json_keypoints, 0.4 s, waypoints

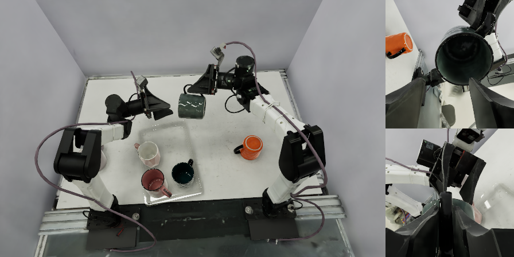R 371 -23 330, 21 98 -4, 65 -17 -74, 14. L 346 70 258, 18 -98 9, -22 5 97, 57. Camera -139 -7 919, 51 -2 -86, -5 -100 -1
{"right": {"points": [345.9, -140.6, 335.1, 359.8, -20.4, 342.5, 382.1, -26.3, 317.3]}, "left": {"points": [323.8, 187.3, 246.8, 337.5, 71.8, 295.1, 354.2, 67.9, 220.5]}}

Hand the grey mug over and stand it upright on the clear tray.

{"right": {"points": [339.3, -145.7, 352.8, 356.6, -26.7, 359.0, 370.2, -29.6, 344.6]}, "left": {"points": [324.9, 187.1, 245.8, 339.0, 71.7, 294.6, 356.7, 68.0, 219.4]}}
